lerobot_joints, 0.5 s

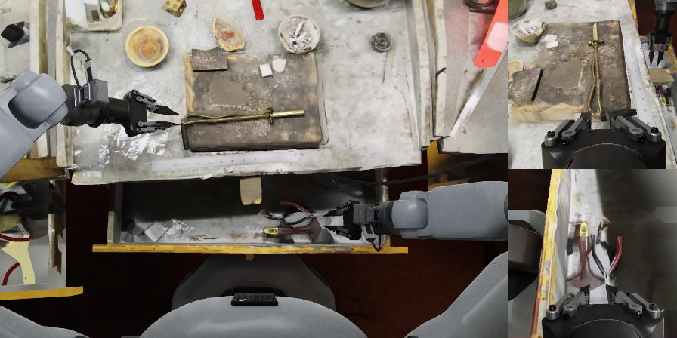R joints -156 -44 51 100 46 8 -3, 261 -181 -170, 4 51 -86, 100 -2 3, 24. L joints 151 25 -92 -92 -52 0 45, 458 170 63, 8 -71 -70, -99 -10 -1, 22. Camera 167 1 1112, 17 0 -98, 0 -100 0
{"right_j1.pos": -156.2, "right_j2.pos": -44.4, "right_j3.pos": 51.2, "right_j4.pos": 100.3, "right_j5.pos": 45.5, "right_j6.pos": 7.8, "right_j7.pos": -3.5, "right_grip.pos": 27, "left_j1.pos": 151.1, "left_j2.pos": 24.9, "left_j3.pos": -92.5, "left_j4.pos": -91.7, "left_j5.pos": -51.9, "left_j6.pos": 0.3, "left_j7.pos": 45.3, "left_grip.pos": 24}

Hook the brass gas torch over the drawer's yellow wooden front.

{"right_j1.pos": -157.8, "right_j2.pos": -47.1, "right_j3.pos": 51.3, "right_j4.pos": 98.2, "right_j5.pos": 47.0, "right_j6.pos": 8.5, "right_j7.pos": -2.8, "right_grip.pos": 26, "left_j1.pos": 152.7, "left_j2.pos": 27.6, "left_j3.pos": -92.4, "left_j4.pos": -91.7, "left_j5.pos": -52.3, "left_j6.pos": 0.7, "left_j7.pos": 42.9, "left_grip.pos": 22}
